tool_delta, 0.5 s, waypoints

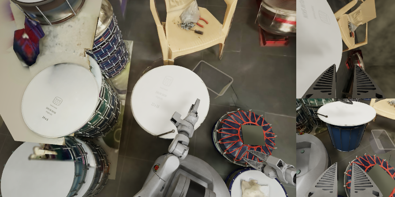R 475 1091 16, -46 79 41, 65 -1 76, 42. L 203 1046 316, 39 43 81, 35 -89 30, 53. Base. Camera 1204, -8 94 32, 100 8 0

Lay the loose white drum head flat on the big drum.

R499500501500500500501 L499499500500500501502 B490493529
